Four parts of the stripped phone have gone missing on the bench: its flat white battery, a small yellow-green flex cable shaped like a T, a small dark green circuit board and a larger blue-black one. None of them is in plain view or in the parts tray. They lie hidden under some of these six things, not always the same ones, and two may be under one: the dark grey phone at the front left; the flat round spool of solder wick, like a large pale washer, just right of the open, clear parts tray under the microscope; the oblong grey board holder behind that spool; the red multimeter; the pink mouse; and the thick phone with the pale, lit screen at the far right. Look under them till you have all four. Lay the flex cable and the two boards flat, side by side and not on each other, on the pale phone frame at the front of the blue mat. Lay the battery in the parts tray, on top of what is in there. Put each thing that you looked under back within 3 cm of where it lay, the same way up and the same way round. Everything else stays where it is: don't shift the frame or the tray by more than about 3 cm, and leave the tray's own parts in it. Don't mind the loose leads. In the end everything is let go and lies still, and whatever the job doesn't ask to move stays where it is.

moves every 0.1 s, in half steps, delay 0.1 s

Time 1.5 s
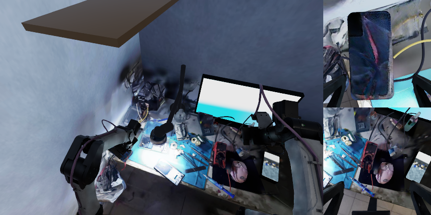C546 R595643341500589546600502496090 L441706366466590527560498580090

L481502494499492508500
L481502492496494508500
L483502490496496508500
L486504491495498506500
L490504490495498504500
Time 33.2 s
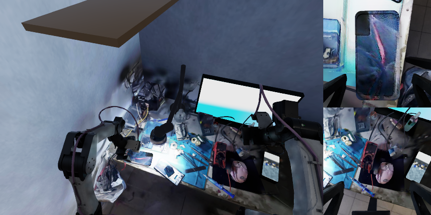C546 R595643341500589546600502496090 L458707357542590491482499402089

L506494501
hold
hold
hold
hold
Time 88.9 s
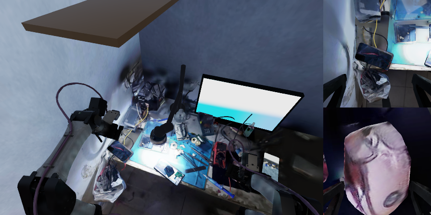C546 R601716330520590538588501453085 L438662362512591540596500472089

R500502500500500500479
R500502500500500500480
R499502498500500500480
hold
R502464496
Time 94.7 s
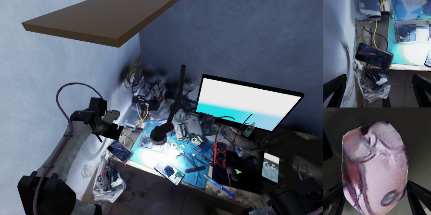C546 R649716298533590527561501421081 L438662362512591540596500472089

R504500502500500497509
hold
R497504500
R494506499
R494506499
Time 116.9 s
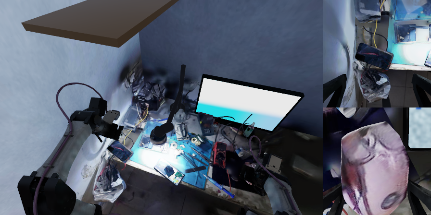C546 R609704324518591536588502452081 L438662362512591540596500472090

R456518545506500495490
R482524529508506494490
R500530520508508494490
R512528513508510494490
R514524515508506494490
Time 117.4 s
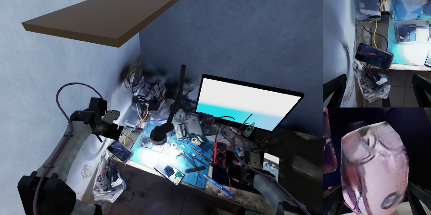C546 R600711328517592535589501455081 L438662362512591540596500472090

R513508518511504494490
R512496519511504494490
R510488517511502494490
R510490513508502494490
R509492508505502496490
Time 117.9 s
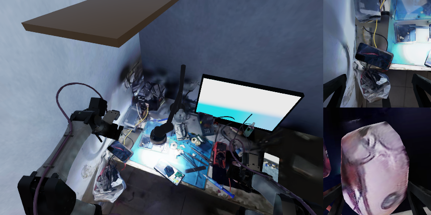C546 R601714329518591537589502454081 L438662362512591540596500472090

R509492506505502496490
R506492505
R506494505
R505494504
R504496502
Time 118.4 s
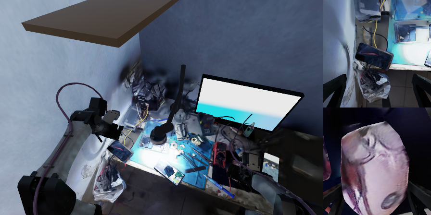C546 R601714330519590538589501454081 L438662362512591540596500472090

hold
hold
hold
hold
R499508498
R499514496
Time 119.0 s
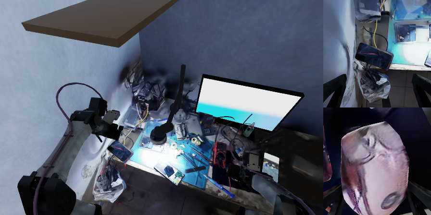C546 R601713330519590539589501453081 L438662362512591540596500472090

R499518496
R498518497
R500514500497500500514
R500510500498500501510
R501506502498500501508
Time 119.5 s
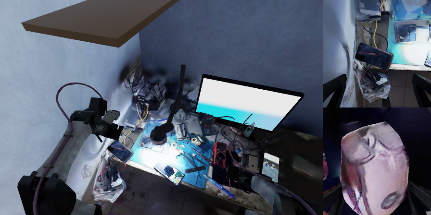C546 R601715330520590539588501453085 L438662362512591540596500472090

R499506498
R498508497
R498508494
R496508495
R498504497
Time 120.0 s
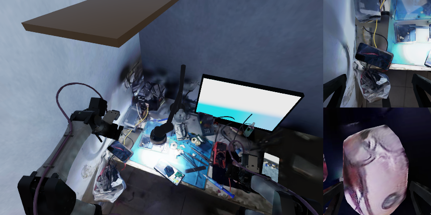C546 R601716330520590539588501453089 L438662362512591540596500472090

R498502497
hold
hold
R499466498
R499430498
R496388508
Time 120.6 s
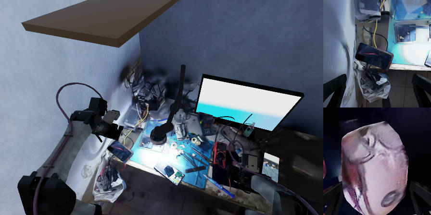C546 R601715329519590538588501453089 L438662362512591540596500472090

R492368516500496500500
R468402537484486505500
R445440556468478511500
R428480581449470518500
R424502589434470522500
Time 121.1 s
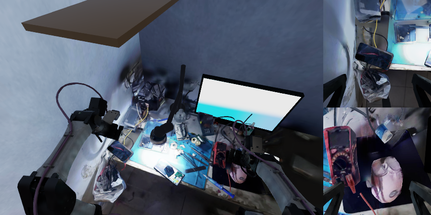C546 R598693342516591539592501460089 L438662362512591540596500472090

R426506588434470522500
R424504579436470521500
R444520535449476516500
R460538493460484510500
R477530460472490506500
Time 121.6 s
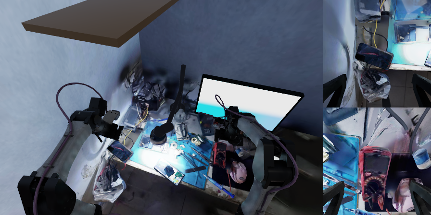C546 R587696366502600509597500476089 L438662362512591540596500472090

R483514468481494504500
R486506478488494504500
R486506481490494503500
R487504482490494503500
R488504484491494502500
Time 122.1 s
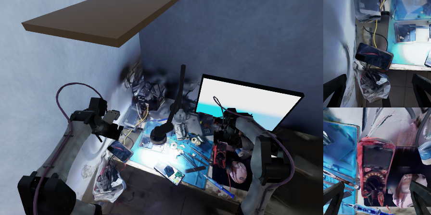C546 R586698363501600502597500477089 L438662362512591540596500472090

R489504486492496503500
R492502493
R496502495
hold
hold
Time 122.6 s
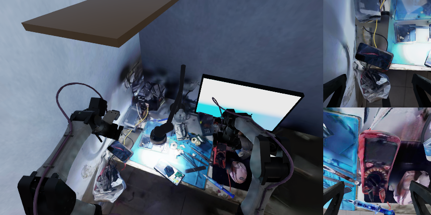C546 R585699361499600498598500479089 L438662362512591540596500472090

hold
R495530496500506500500
R491560492502514499500
R491574492502514499500
R496572501502512499500
R500552517507508500500
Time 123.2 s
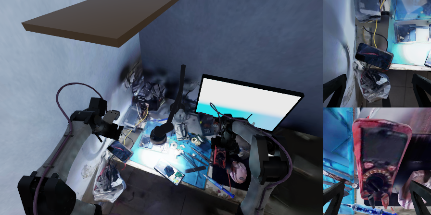C546 R583705358499600495597500477089 L438662362512591540596500472090

R503540520510506500500
R504534515509506498500
R504534512507506500500
R503526510504506499500
R503516508504504499500
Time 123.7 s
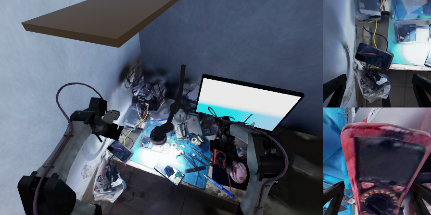C546 R583714359499600497597500475089 L438662362512591540596500472090

R503508508504504499500
R504506505504504499500
R504506502
R504506502
R504502502
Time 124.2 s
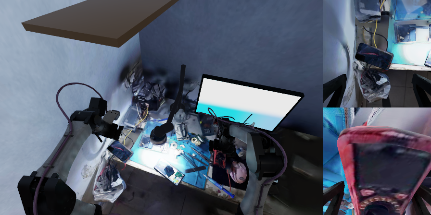C546 R583715359499600497597500475089 L438662362512591540596500472090

R502500503
hold
hold
hold
hold
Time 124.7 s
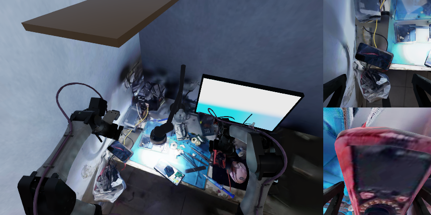C546 R583716360499600498596500474089 L438662362512591540596500472090

R502500499500500500460
R502500499500500500460
R500500500500500500472
R497500500501500502479
R497500500501500502479
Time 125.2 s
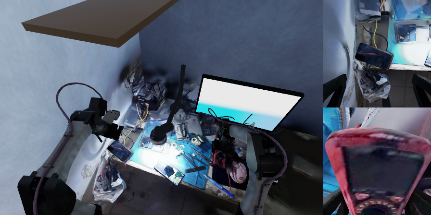C546 R584716360500600498596499473064 L438662362512591540596500472090

R498500501501500502479
R497468500
R497436500
R497390500
R498348504
R501344512506500498490
R502364503
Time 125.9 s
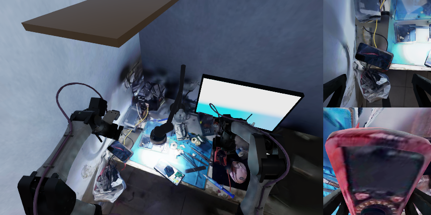C546 R583705361499600498596500473064 L438662362512591540596500472090

R502416486
R502454476493500498490
R501470482
R502470493
R503470500
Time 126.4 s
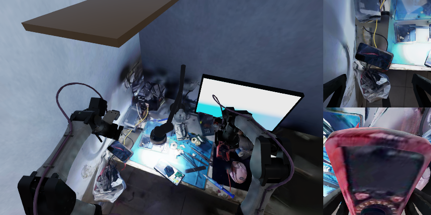C546 R583695360499600497596500473064 L438662362512591540596500472090

R502470503
R502470503
R502474506507500500490
R501482504
R500494503
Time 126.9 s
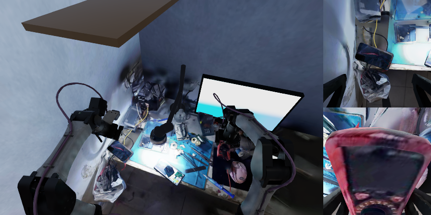C546 R583691360499600498596500473064 L438662362512591540596500472090

hold
R501504502
R501504502
R501504502
R501504502
R501504502
R501504502
R501504502
R500504500
R506536498
R512568496
R511592494
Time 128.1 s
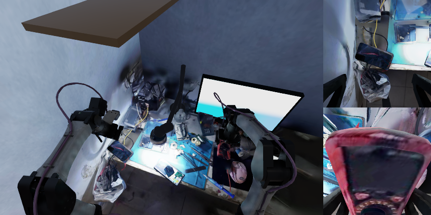C546 R583692360499600499596501473064 L438662362512591540596500472090

R512598496
R509586506
R507578510
R506566508
R504560505
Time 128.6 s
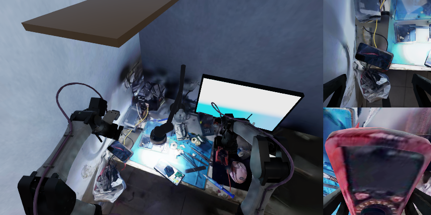C546 R584706359499600499596501473064 L438662362512591540596500472090

R506546501
R505534496
R504524495
R504522492
R504520489
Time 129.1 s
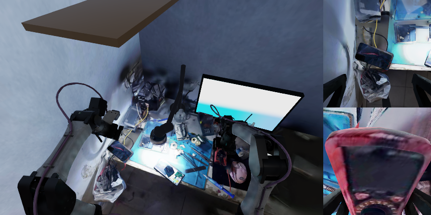C546 R584710361499600501596501473064 L438662362512591540596500472090

R505520486494498499490
R503518488494498499490
R503514490
R500506497
hold
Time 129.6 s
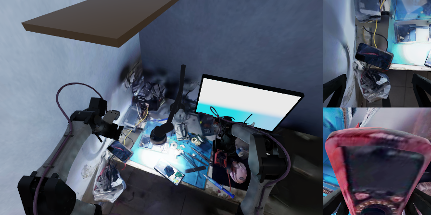C546 R584712359499600499597501474064 L438662362512591540596500472090

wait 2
R500506497
R502514496
R502516496
R500516497
R501512502500500500514
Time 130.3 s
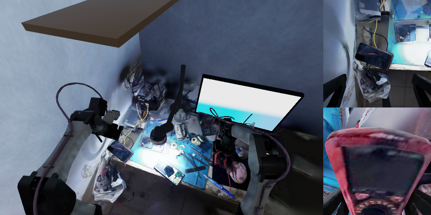C546 R584714358499600498597501474064 L438662362512591540596500472090

R501508502500500500514
R501504502500500500512
R500504500
R499504498
R499504498
